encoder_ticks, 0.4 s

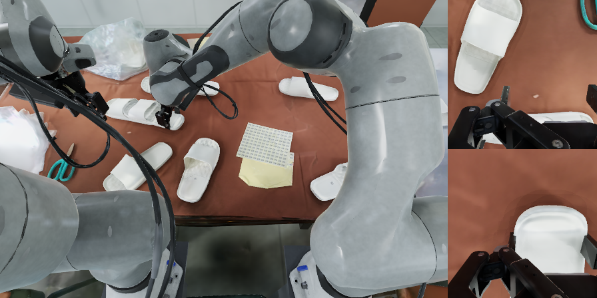R joints 9 53 39 -92 -40 133 -4, 513 242 20, 1 6 -100, -93 36 1, 71. L joints 6 -17 22 -150 10 133 37, 363 423 191, -1 1 -100, 26 97 1, 87. Camera -111 12 710, 58 4 -81, 4 -100 -2
2150,2652,2494,997,1587,3565,2008,71,2119,1851,2297,338,2157,3565,2469,87

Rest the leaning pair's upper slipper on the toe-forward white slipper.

2123,2618,2509,974,1605,3558,1991,88,2113,1858,2286,329,2155,3574,2452,87
